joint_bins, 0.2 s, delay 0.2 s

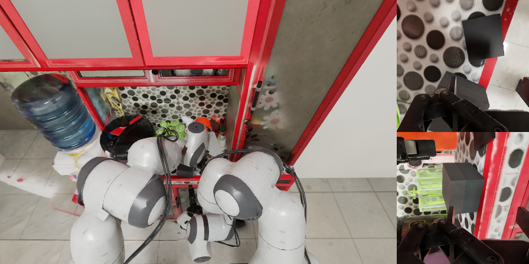R joints 15 29 33 -157 -142 97 77, 394 26 48, 94 15 -31, -31 -5 -95, 80. L joints -30 19 2 -124 -3 147 -132, 515 -29 99, 5 -6 -100, -97 -25 -4, 84. Camera -43 -24 1075, 63 1 -78, -1 -100 -1

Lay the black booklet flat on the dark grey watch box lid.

129 128 127 128 128 128 128 232 126 136 128 132 126 133 121 243
